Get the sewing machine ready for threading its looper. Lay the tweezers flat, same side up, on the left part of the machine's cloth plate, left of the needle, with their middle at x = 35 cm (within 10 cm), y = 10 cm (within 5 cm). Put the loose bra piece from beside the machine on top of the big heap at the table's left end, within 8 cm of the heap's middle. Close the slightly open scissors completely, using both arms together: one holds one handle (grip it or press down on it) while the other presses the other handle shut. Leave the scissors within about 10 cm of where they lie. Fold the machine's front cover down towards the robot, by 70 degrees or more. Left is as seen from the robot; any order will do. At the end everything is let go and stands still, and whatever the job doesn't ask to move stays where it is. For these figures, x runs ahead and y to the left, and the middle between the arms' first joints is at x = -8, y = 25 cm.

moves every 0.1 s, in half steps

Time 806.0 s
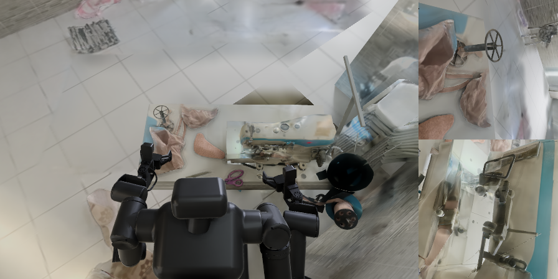C567 R567770322480555581597499525107e559741196 L434772349515557581598500482107e412767235

R476508497500488498460 L518512503498516504495
R450516495498474496460 L538524508496532506495
R439524489496470496460e566454490 L545528510494536508500
R439522489496470496460e572454496 L543528510495536510500
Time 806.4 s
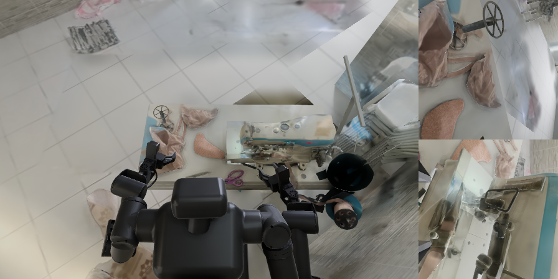C567 R558772322468555577591496541059e567737196 L441777350529560575592504461102e401765239

R439528485494470496460 L545526512496538508500e417470551
R439524489498470496473 L545528512496538508500e421466554
R439522489498470496489 L539530510497536510500
R439522489496470496500 L543528510497536510500
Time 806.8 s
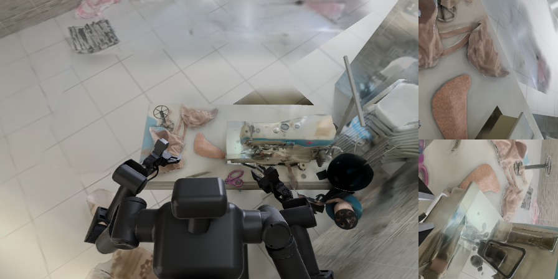C567 R546776320455558567580494559026e578733199 L450782352544564563578507437102e386759250

R439520489496470496500 L541528510495536510500
R440520493498470496500 L543526512495536510500
R440520493498470496500e557498547 L543526514497536510500
R439518491498470496500e557500555 L543526512496538508500
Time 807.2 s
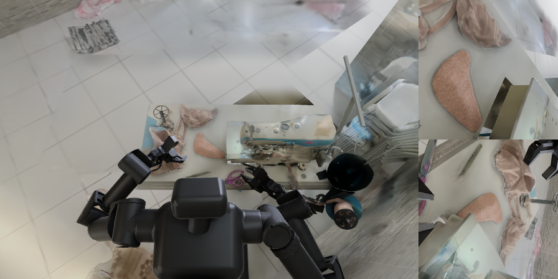C567 R533780318443561555565493576026e589733207 L460788354555569546557509418102e380753265

R440518493498470496500 L541528512496538508500
R438522495498470496500 L539528512497536510500
R434524498500470496500 L541528512497536510500
R432526500500470496500 L541526512496536508500
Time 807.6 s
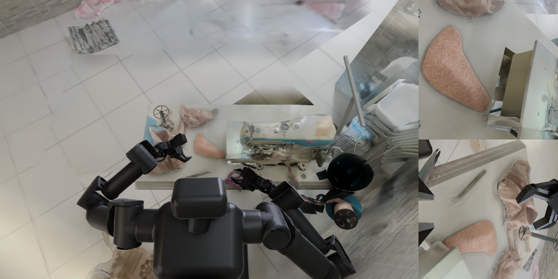C567 R520785317435564541547492588026e597735221 L468794355561574528532509406102e379749279

R458516500500482498500 L525516509498520506500
R458516504500484498500 L523512509498518506500
R444526505498480496500 L530518506498526506500
R448520507500482496500 L529516508498522504500
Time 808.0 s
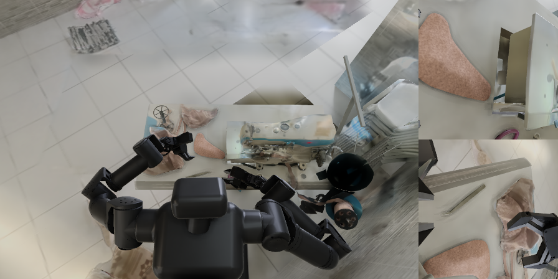C567 R510790317431566532535492593026e599741234 L474797356562577517516508402102e383748287

R448520509500482498500 L526518507496522506500
R440528509498478498500 L531520510498528506500
R447522511500482498500 L529516510498522504500
R445520511500482498500 L527518509498522506500
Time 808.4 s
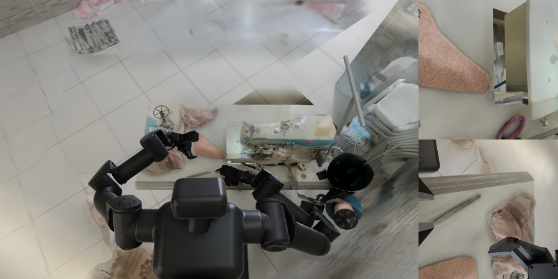C567 R500795319429567521522492597026e596748246 L479801357561579504498507400102e388747295

R438526507500480498500 L532518508498528508500
R448522509500484498500 L527516509498522506500
R446522507498482498500 L527516509496522504500
R444524509500480496500 L526520507496524506500
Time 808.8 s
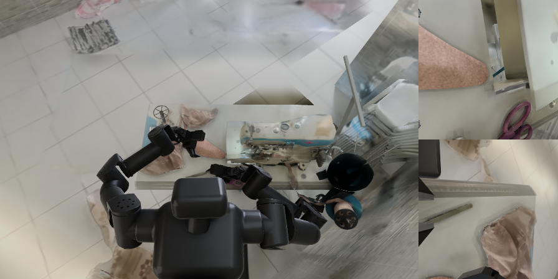C567 R489800320428569511508493599026e590755256 L485805358557582491480504402102e395746302

R448522509500484498500 L527516511498522506500
R470512506500492500500 L514508507500512504500
R478510505500492498500 L510506505500510504500
R474512503500490498500 L512508503498512502500
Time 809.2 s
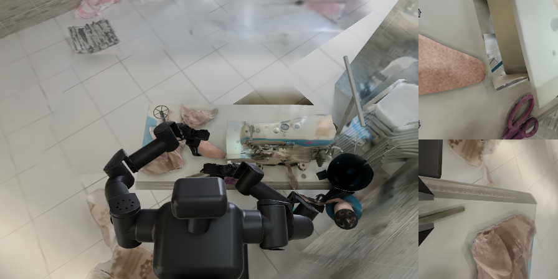C567 R482803321429570505500493600026e585758262 L489807359554583485469502405102e401746307

R472510504500492500500 L514508505498512502500
R480510503500494498500 L510508505498508504500
R484508503500494498500 L508504504500506502500
R486506503 L506504502500506500500
